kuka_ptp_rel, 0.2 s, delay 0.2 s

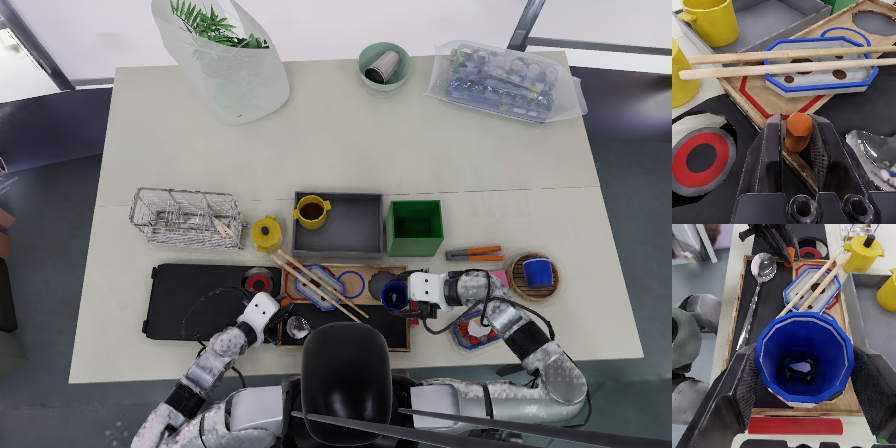R joints -8 -94 7 -29 58 4 53, 204 -104 147, 12 81 -57, 99 -7 11, 56. L joints 19 63 -3 -42 -44 21 -13, 218 112 62, 62 -61 -50, -70 -71 0, 16. Camera -26 20 1103, 37 -1 -93, -3 -100 0

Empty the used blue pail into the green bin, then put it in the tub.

R: PTP_REL {A1 -5.35, A2 1.60, A3 1.59, A4 1.24, A5 -5.24, A6 1.32, A7 -2.78}
R: GRIP(14.6)
L: GRIP(10.7)
